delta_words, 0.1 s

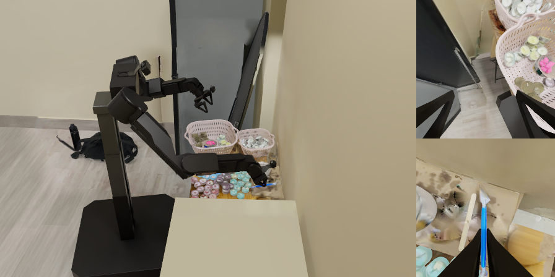R 277 1215 1374, 47 87 11, 23 0 -97, 8. L 4 1094 1935, 54 82 -17, -30 0 -95, 99. Camera 1255, 0 56 83, 100 0 0

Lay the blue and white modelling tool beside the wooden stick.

R right 8 down 2 away 4 tipaway 0 close 7 L right 0 tipaway 0
